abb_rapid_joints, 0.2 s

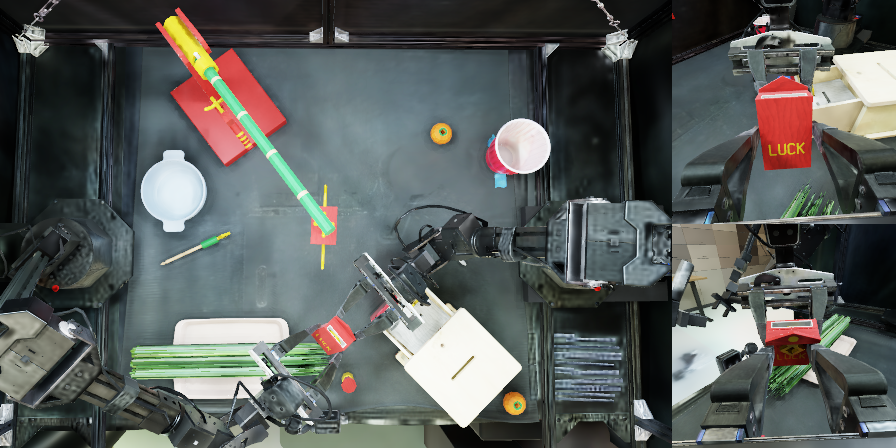R joints -4 20 47 135 77 -164, -124 -31 154, -65 76 6, 76 65 0, 31. L joints -43 26 12 81 73 -126, -149 2 147, 61 -73 -29, -77 -64 -1, 49. Camera -6 4 1005, 6 -2 -100, 0 -100 2
T_ROB_R: MoveAbsJ [-4.4,19.7,47.4,134.5,77.1,-164.2], vmax, fine, tool0;
T_ROB_R: g_MoveTo 30.8;
T_ROB_L: MoveAbsJ [-42.8,25.8,12.1,80.8,73.2,-126.5], vmax, fine, tool0;
T_ROB_L: g_MoveTo 49.2;

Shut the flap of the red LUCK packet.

T_ROB_R: MoveAbsJ [-5.4,15.9,48.5,133.3,74.6,-162.4], vmax, fine, tool0;
T_ROB_R: g_MoveTo 30.7;
T_ROB_L: MoveAbsJ [-43.0,26.0,12.0,80.7,73.3,-126.5], vmax, fine, tool0;
T_ROB_L: g_MoveTo 5.6;
